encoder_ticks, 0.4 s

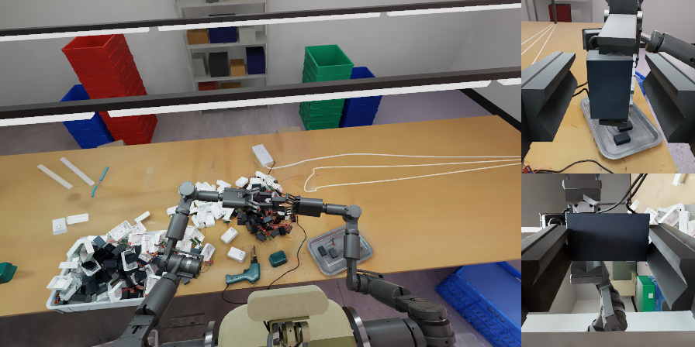R joints -59 94 106 -80 79 92 21, 541 -47 369, 22 97 1, -3 1 -100, 47. L joints -150 -100 103 -49 -85 81 67, 549 -24 386, -9 -99 -14, -100 9 3, 43. Camera -98 48 1245, 69 -4 -73, -9 -100 -3
1378,3122,3249,1136,2947,3095,2286,47,337,906,3223,1489,1083,2974,2807,43

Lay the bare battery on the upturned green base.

1378,3122,3249,1136,2947,3095,2286,3,338,919,3217,1482,1077,2985,2806,44
